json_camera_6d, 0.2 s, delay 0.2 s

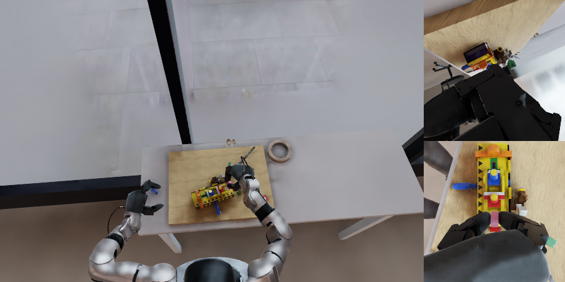R 69 169 1124, -44 57 69, -32 -82 48, 9, tips -10 69 124, -10 86 122, -47 34 57. L -196 205 1061, 88 -8 47, -13 -99 9, 54, tips 30 45 122, 32 108 127, 51 33 44. Camera 1173, -2 -49 -87
{"right": {"position": [0.069, 0.169, 1.124], "rotation": [-0.841, 0.010, -0.541, -0.316, -0.821, 0.476], "gripper": 0.009, "thumb": [-0.010, 0.069, 0.124], "index": [-0.010, 0.086, 0.122], "middle": [-0.047, 0.034, 0.057]}, "left": {"position": [-0.196, 0.205, 1.061], "rotation": [-0.455, 0.138, 0.879, -0.132, -0.987, 0.087], "gripper": 0.054, "thumb": [0.030, 0.045, 0.122], "index": [0.032, 0.108, 0.127], "middle": [0.051, 0.033, 0.044]}}

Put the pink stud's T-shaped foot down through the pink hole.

{"right": {"position": [0.071, 0.172, 1.127], "rotation": [-0.839, 0.013, -0.545, -0.319, -0.822, 0.472], "gripper": 0.000, "thumb": [-0.010, 0.069, 0.124], "index": [-0.010, 0.087, 0.122], "middle": [-0.047, 0.034, 0.057]}, "left": {"position": [-0.196, 0.205, 1.061], "rotation": [-0.455, 0.138, 0.879, -0.132, -0.987, 0.087], "gripper": 0.060, "thumb": [0.030, 0.045, 0.122], "index": [0.032, 0.108, 0.127], "middle": [0.051, 0.033, 0.044]}}
